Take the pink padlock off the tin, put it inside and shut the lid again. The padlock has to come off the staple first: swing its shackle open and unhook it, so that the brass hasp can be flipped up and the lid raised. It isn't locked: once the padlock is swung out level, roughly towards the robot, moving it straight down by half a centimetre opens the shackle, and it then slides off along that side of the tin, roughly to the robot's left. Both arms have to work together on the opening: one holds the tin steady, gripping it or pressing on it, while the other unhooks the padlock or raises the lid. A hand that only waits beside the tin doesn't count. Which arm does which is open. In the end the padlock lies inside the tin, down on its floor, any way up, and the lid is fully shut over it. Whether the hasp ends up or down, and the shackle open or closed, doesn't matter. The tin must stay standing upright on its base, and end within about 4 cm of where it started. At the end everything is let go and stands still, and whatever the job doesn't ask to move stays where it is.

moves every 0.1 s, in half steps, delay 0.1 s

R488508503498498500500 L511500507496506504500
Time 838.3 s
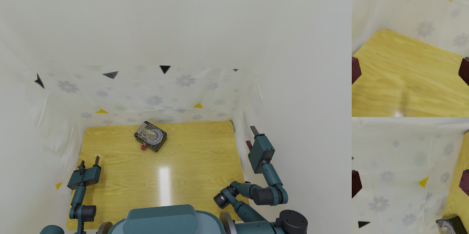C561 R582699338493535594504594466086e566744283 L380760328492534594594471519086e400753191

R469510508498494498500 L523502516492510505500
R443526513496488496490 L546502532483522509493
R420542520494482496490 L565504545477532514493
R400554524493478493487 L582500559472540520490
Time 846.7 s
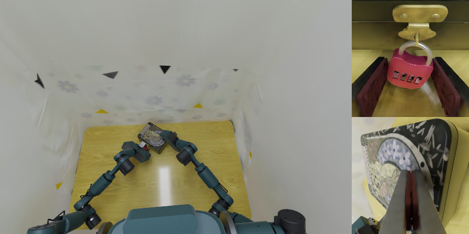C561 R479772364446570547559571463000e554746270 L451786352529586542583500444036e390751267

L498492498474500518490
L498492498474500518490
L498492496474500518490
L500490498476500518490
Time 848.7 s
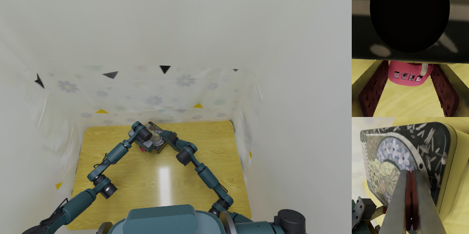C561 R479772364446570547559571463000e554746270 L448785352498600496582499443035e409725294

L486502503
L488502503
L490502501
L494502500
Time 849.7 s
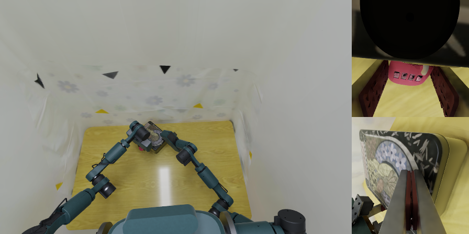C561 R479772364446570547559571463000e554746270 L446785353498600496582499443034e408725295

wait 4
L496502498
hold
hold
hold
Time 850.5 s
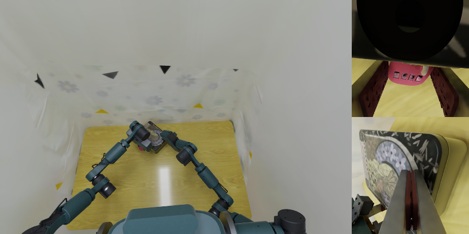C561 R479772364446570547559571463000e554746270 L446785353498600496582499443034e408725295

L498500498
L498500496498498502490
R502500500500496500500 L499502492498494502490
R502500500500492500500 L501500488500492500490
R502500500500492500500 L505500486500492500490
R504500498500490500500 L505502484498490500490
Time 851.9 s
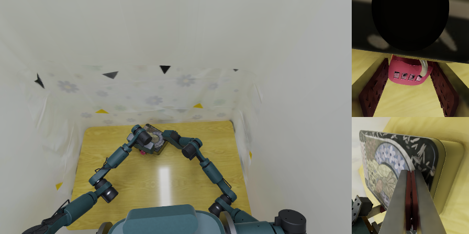C561 R480772363439570537565571473000e558746275 L449785346498600495591500459034e410730291

L500500496
hold
hold
hold
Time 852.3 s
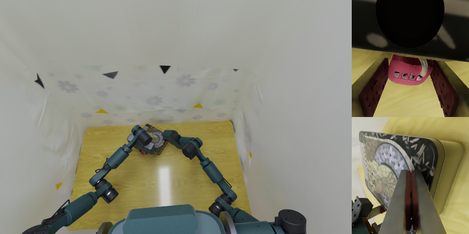C561 R480772364439570537565571473000e558746276 L449785346498600495592499460034e410730290

L500500500500496500490
L500500500500494500490
L502500500500490500490
L504500500500484500490
L506498500500480500490
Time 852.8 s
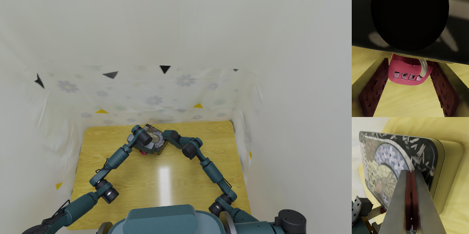C561 R480772364439570537565571473000e558746276 L449785346499600495594499466034e411730290

L508498503500476500490
L506498502500478500490
L504498502500480500490
L502500504500484500490
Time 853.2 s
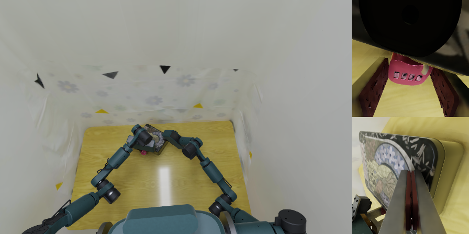C561 R480772364439570537565571473000e558746276 L450785346499600494598500482034e413730289

L500500506500490500490
L496500506
L494500505
L494500505
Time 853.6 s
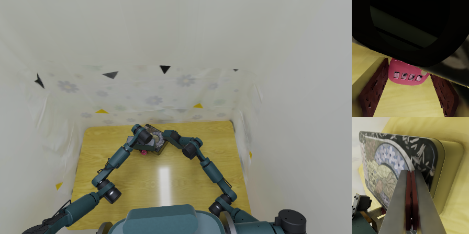C561 R480772364439570537565571473000e558746276 L450785347500600493599500488034e414730289

L493500507
L491502507
L491502507
L494500505
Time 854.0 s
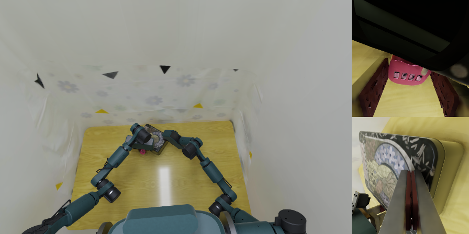C561 R480772364439570537565571473000e558746276 L447786348499600493599500488034e413730290

L494500504
L496502504
L498500504
hold
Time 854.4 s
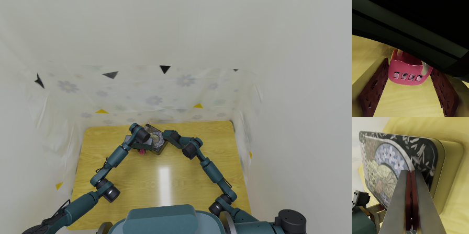C561 R480772364439570537565571473000e558746276 L446786348499600493599500488034e412730290

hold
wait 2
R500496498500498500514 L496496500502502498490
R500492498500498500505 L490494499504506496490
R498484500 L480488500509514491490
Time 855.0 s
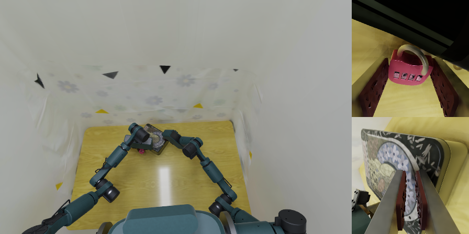C561 R480771364438570536565571474006e558745276 L446785349500600495599499487034e410731290

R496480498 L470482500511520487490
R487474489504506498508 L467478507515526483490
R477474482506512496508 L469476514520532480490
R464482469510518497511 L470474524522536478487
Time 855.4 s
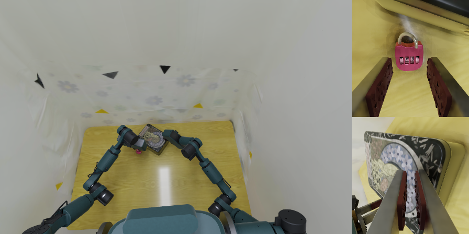C561 R480769362442571539566570472007e556745274 L440780350511599504594491468027e401736286

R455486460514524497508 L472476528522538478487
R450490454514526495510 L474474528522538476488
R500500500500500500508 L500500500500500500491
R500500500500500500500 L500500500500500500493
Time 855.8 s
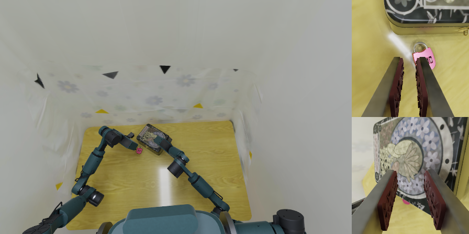C561 R473767355450569552564570468023e549746262 L434776355527595513582484445008e389738283

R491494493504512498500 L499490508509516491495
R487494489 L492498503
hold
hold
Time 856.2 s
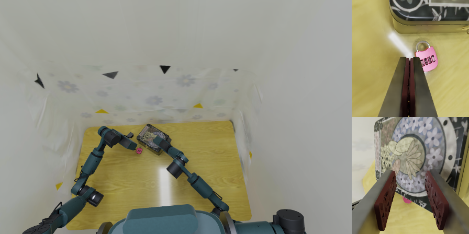C561 R472766355452569554564570467024e548745262 L434775355529595514580484442000e388739283

hold
L504502496502496502514
L509504493504490504508
L514512481509482507517
L518516473515474509516
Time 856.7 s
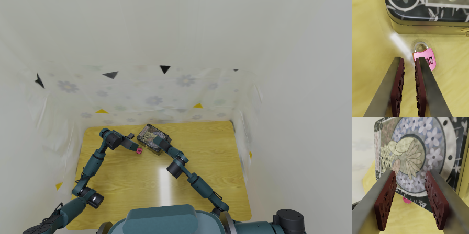C561 R472766355452569554564570467024e548745262 L435776354526595518584487447013e390741281

L521520470515472509524
L521518470515472509518
L516514477509480507512
L509510485506490504507
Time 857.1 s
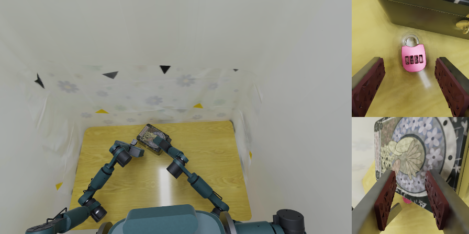C561 R472766355452569554564570467024e548745262 L439780348514593533593498464045e394749271

L502504494504494502500
hold
hold
hold
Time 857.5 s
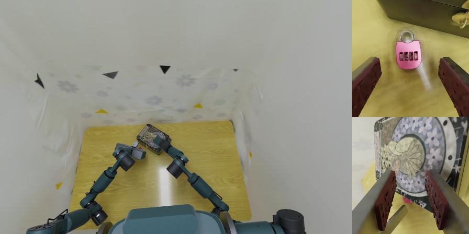C561 R472766355452569554564570467024e548745262 L440780347512593536595500468049e396750268

L500506502
L502510504500498500500
L501518508500496500500
L501524510500494500500
L503526510
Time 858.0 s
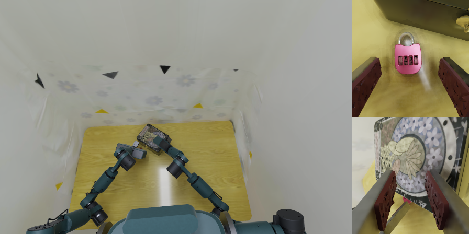C561 R472766355452569554564570467024e548745262 L441783348511593536595500470049e396751268

L503526510500498500500
L501522508
L502516506
L502510504
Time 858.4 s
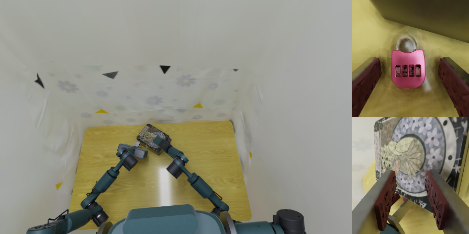C561 R472766355452569554564570467024e548745262 L441788350511593536596500471049e397751267

L502506502
L500502502500498500491
L500500500500500500491
L500500500500500500482
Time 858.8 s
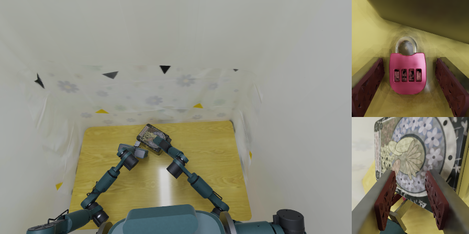C561 R472766355452569554564570467024e548745262 L441789351511593536596500472042e397751267

L500500500500500500482
L500500500500500500482
L500500500500500500482
L500500500500500500491
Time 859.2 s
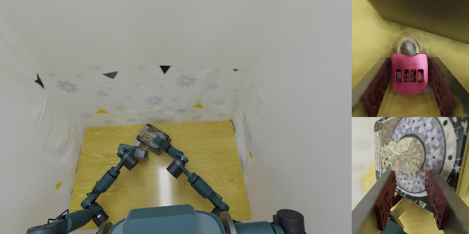C561 R472766355452569554564570467024e548745262 L441789351511593536596500472031e397751267

L500500500500500500491
L500492500500500500491
L498484500
L498468502
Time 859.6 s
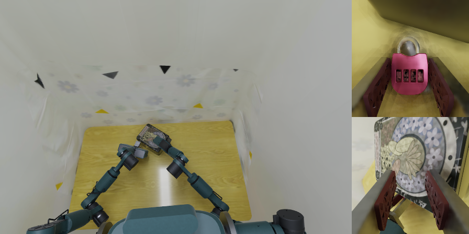C561 R472766355452569554564570467024e548745262 L441789350510593536596500472031e397751267

L496454502
L494444504500502498490
L494438505
L491446513500512496490
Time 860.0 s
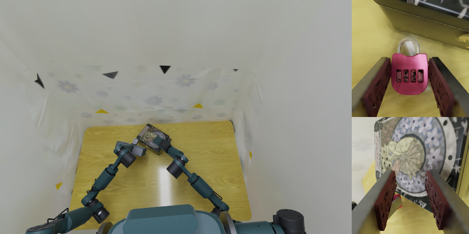C561 R472766355452569554564570467024e548745262 L440778351511593536596500471031e397748271

L490458523500522494490
R494500496502502500500 L483474535499530490490
R489498491504506500500 L481484543499540486490
R480496480506512496505 L476490546499542484490
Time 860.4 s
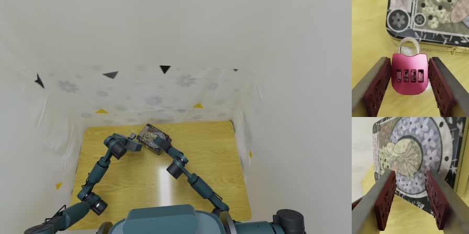C561 R472766354453569556563570466024e547745260 L438770356524592532587493452031e393743278

R468492471508516497505 L476492548499544484490
R459490465512520495507 L480492545499540486490
R455492460513524493506 L483494537499532488490
R461500467510518495505 L488494525501522492490
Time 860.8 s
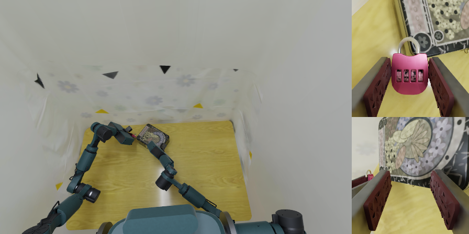C561 R465765348465566567560571462034e542743253 L433769365543588520566484427031e384735286

R468508477510512497500 L493494517500512496490
R479522490506508498500 L497496508
R488532501
R492532505
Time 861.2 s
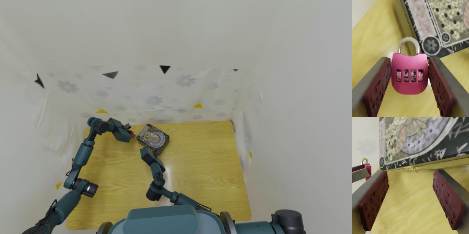C561 R459768344472562573558572461038e537740250 L432769368547587516560483422031e382731289

R495528508
R497520508
R498512504
R500506502
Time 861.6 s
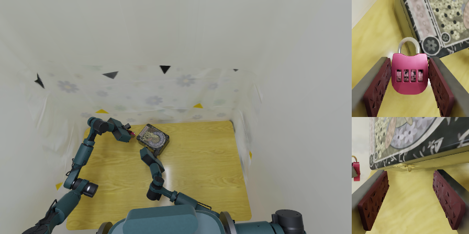C561 R458773345472562573558572461038e538740251 L432769368547587516560483422031e382731289

Re503500510
hold
hold
hold
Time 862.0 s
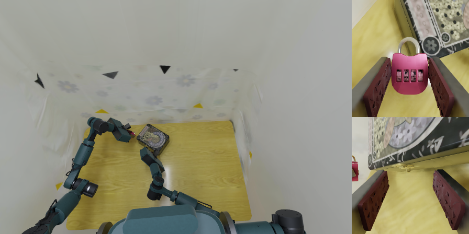C561 R457774345472562573558572461038e538741252 L432769368547587516560483422031e382731289

hold
R496502502500502498500
R494506505
R489512511502502498500
R485518517
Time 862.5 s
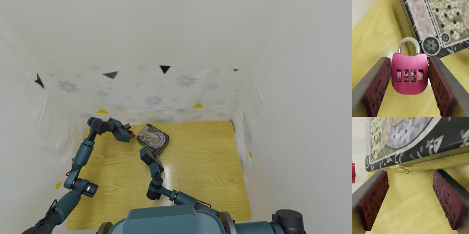C561 R457775347474562574558571460038e537739254 L432769368547587516560483422031e382731289

R482520519504502498500
R482520521
R485516517502502498500
R489512513
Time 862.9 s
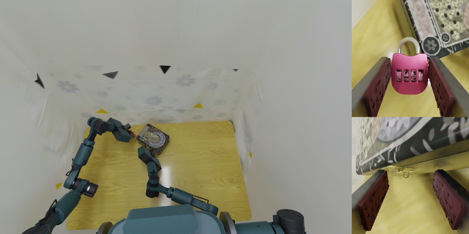C561 R454780350476561575558571460038e535736258 L432769368547587516560483422031e382731289

R495506510
R501500508
R502500504
R502500502
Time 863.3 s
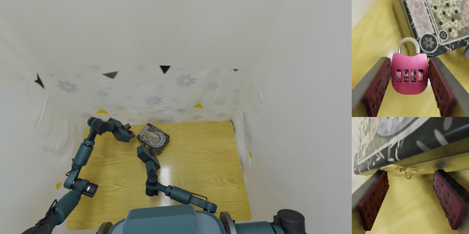C561 R453780352476561576558572461038e533734261 L432769368547587516560483422031e382731289

R502500502502500498495
R502500502502500498495e507502513
R502500502500500500491e507502513
R504500504500500500491
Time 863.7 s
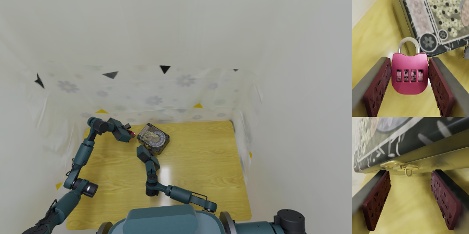C561 R452781352476560576558572462032e534734262 L432769368547587516560483422031e382731289

R502500504500500500491
R502500502500500500491
R502500502500500500491
R500502500500500500491
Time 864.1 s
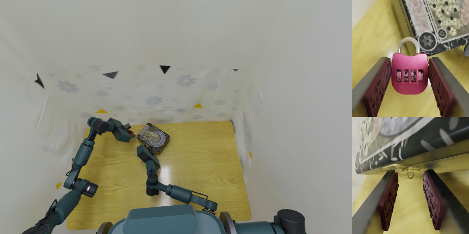C561 R453780353476560576558572462020e534734262 L432769368547587516560483422031e382731289

R500502500500500500491
R500500500500500500495
R500500500500500500495
R500500500500500500495
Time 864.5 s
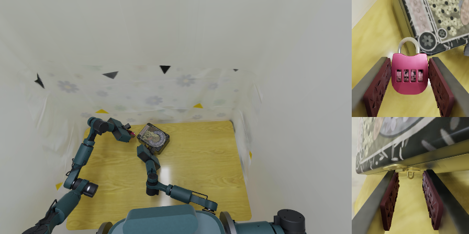C561 R453780353476560576558572462020e534734262 L432769368547587516560483422031e382731289

R500500500496502502506
R498500498494504504500
R496498496487502509500
R498500496481500513500
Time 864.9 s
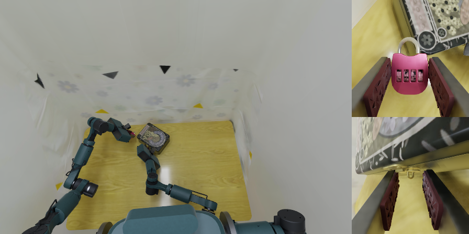C561 R452780353476561575557572460020e534734263 L432769368547587516560483422031e382731289

R500498498477502516500
R498498498474502518500
R498498498472500518500
R498496498472500518500
